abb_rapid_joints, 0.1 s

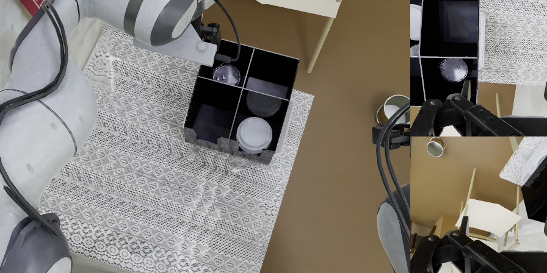R joints -4 -63 -6 -161 -3 128 -9, 351 -356 392, 48 0 -88, -3 100 -2, 88. L joints -6 16 -24 -96 8 111 -15, 569 25 305, 1 3 -100, 31 95 3, 87. Camera 76 5 1221, 31 -2 -95, -5 -100 0
T_ROB_R: MoveAbsJ [-3.6,-62.6,-5.9,-161.4,-3.4,127.7,-9.3], vmax, fine, tool0;
T_ROB_R: g_MoveTo 87.6;
T_ROB_L: MoveAbsJ [-5.9,15.8,-23.9,-96.0,7.9,110.5,-14.7], vmax, fine, tool0;
T_ROB_L: g_MoveTo 86.7;

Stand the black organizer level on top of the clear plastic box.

T_ROB_L: MoveAbsJ [-4.4,14.4,-24.0,-97.8,5.5,111.3,-11.6], vmax, fine, tool0;
T_ROB_L: g_MoveTo 87.6;
